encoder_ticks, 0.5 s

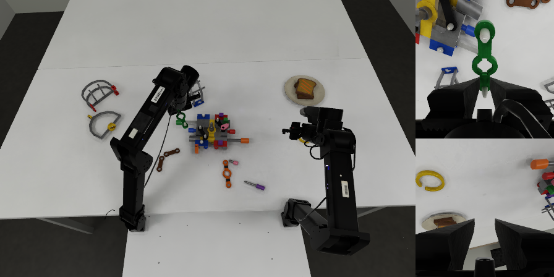R joints -11 60 66 -57 -15 0, 271 -307 160, 64 17 -75, 1 98 22, 29. L joints -29 119 130 -90 -15 -51, 380 123 157, 30 12 -95, -37 93 1, 16. Camera -170 9 908, 49 0 -87, -3 -100 -2
1919,2733,2794,1395,1881,2046,29,1719,3404,3529,1019,1881,1469,16

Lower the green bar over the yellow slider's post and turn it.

1919,2733,2794,1395,1881,2046,29,1641,3488,3603,1063,1905,1564,0
